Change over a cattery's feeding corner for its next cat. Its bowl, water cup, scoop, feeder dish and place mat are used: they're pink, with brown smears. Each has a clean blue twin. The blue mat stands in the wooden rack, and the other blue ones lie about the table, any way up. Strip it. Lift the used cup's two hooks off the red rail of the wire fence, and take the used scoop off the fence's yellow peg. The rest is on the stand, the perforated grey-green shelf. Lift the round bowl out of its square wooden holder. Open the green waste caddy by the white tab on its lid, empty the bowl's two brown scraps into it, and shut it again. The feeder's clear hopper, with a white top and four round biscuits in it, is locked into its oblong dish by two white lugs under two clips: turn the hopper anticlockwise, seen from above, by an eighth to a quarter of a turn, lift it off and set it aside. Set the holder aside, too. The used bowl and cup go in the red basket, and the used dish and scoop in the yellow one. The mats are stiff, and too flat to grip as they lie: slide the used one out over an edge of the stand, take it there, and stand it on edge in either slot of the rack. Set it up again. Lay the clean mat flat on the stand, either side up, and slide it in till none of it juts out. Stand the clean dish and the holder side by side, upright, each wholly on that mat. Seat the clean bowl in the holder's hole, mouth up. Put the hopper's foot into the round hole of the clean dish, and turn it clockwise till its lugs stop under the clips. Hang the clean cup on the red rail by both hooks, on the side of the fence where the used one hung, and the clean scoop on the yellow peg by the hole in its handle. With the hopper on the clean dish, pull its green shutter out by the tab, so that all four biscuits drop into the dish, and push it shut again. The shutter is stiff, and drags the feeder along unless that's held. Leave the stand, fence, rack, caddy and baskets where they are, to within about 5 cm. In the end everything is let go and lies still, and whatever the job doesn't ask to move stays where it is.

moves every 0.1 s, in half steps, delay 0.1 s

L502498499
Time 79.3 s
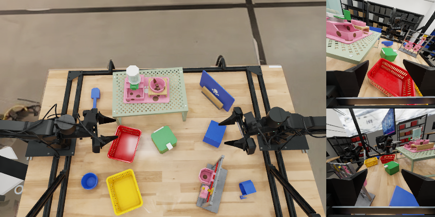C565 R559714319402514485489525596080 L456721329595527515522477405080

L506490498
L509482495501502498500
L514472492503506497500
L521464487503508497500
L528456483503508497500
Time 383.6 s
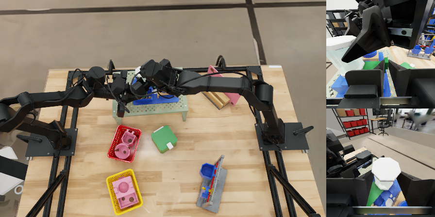C565 R480701380438551560570503571047 L484705358597526499499501400008

R498500492 L500500513
R498502494 L499500511
R498500494 L500500513
L500500513
L500500513
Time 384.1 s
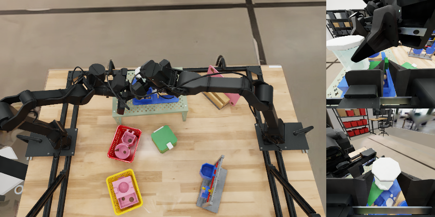C565 R479701379438551559570503571047 L483705361597526499499501400008

L501500512
L500500515
L500500513
L501500512
L501500510
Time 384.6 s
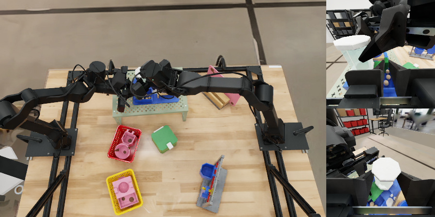C565 R479701379438551559570503571047 L484705364597526499499501400008

L499500511
L500500513
L501500510
L499500504
hold
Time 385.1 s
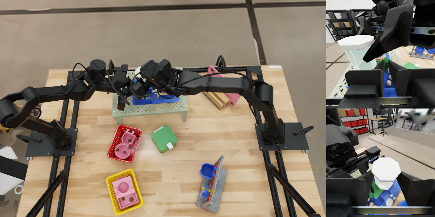C565 R480701379438551559570503571047 L484705365597525499499501400008

hold
L501498504
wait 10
L501500502500500500514
L499502502500500500511
L501502502500500500509
L501500498
hold
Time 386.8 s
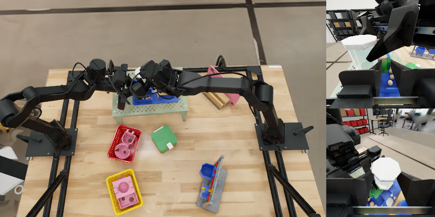C565 R479701379438551559570503571047 L484705366597526500500501400018

hold
L487490498
L475480499
L460466499
L451458498
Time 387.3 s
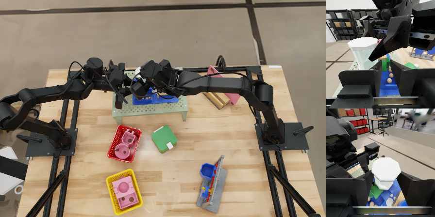C565 R479701379438551559570503571047 L480702366597526500500501400019

L456462498
L466472498
L483484499
L496494499
hold
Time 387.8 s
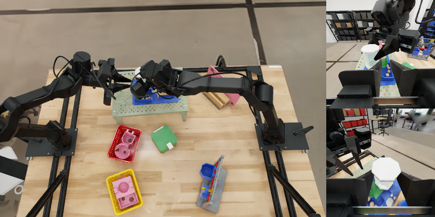C565 R479701379438551559570503571047 L472695366597525500500500400019

hold
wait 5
R501502502500500500516 L493490496501500502506
R501500502500500500516 L488480493501500502506
R500502500500500500514 L487472491
L487472491
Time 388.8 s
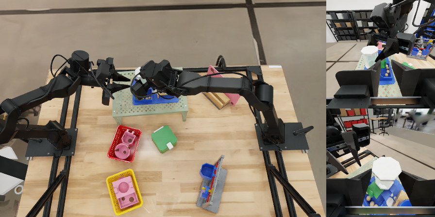C565 R479702379438552559570503572060 L471693365597526500500501400024

R503494497 L487474491500500500519
R507488496 L487474491500500500519
R510484491 L487472491500500500512
R509482489 L487474491
R508484493 L488474493
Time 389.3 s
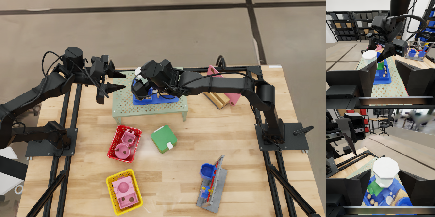C565 R481700377438551559570502572061 L468686363597526500500500400042

R510480491 L490480495500500500506
R513476488 L490484495500500500506
R515472487 L493486496
R515472487 L493484496
R515476487 L493484496
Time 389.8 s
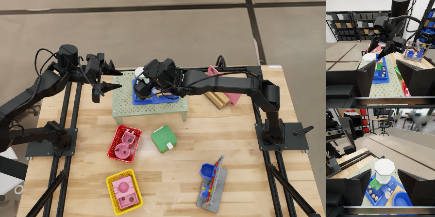C565 R484695375438551559570502572061 L466682362596526500500500400048

R510482491 L494490495
R509480495500500500512 L498496499
R511478495500500500512
R515472494500500500508
R515472494
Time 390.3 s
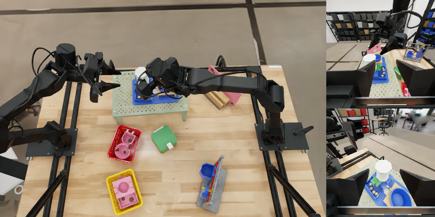C565 R486690373438552559570502572072 L465680362597526500500500400048

R513474496
R511478495
R511478495
R511482495
R510484497
